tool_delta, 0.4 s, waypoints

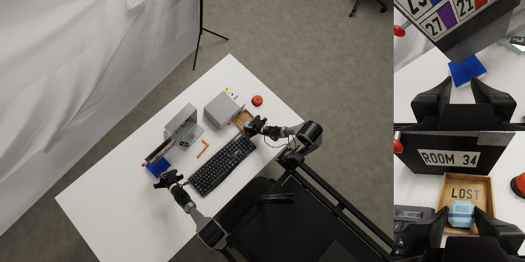R 308 1407 446, -46 77 45, 70 0 71, 50. L -194 1318 140, -51 65 56, 86 37 35, 38. Camera 1434, -1 96 28, 100 1 0

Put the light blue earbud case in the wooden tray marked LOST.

R500500500500500500496 L469528515492465449499
